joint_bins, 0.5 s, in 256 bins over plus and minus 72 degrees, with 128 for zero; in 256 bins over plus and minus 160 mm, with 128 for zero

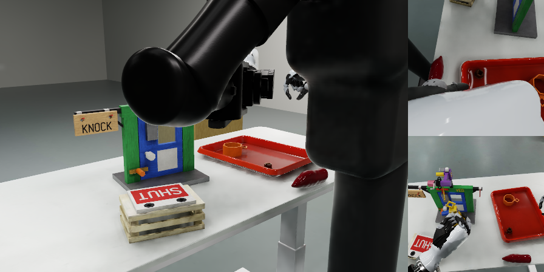R joints 17 -73 52 112 -73 13 -12, 350 -262 216, -1 65 -76, 100 1 0, 21, tips -29 107 192, -37 160 215, -42 112 160, -63 117 152, -84 123 145. L joints -2 35 -34 -128 -118 -12 10, 311 68 296, 95 1 -30, 5 -99 14, 37, tips 22 115 189, 23 188 198, 32 129 148, 54 134 141, 75 138 136. Camera -334 658 391, 74 -62 -25, -64 -77 0

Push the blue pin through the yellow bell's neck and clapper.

128 128 128 128 128 128 128 72 128 128 128 128 128 128 128 128 128 128 128 128 128 128 128 129 128 127 129 128 129 130 0 128 128 128 128 128 128 128 128 128 128 128 128 128 128 128
